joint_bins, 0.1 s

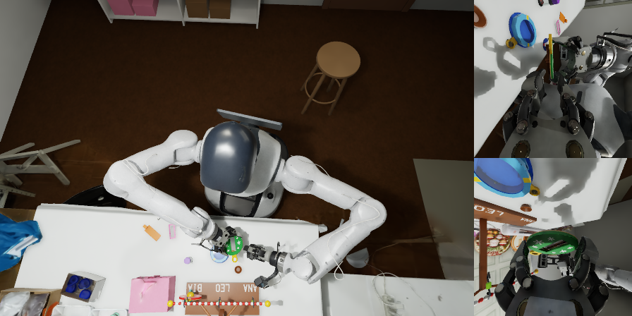R joints -132 62 142 -124 -150 -6 -17, 323 61 125, 17 66 -73, -94 33 7, 97. L joints -40 -18 44 -114 -70 -5 -52, 326 123 164, -5 -89 -46, -8 -45 89, 21. Camera 328 77 1340, -31 -8 -95, -25 97 0

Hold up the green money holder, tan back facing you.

128 127 128 128 128 128 128 120 128 127 128 128 128 128 128 45
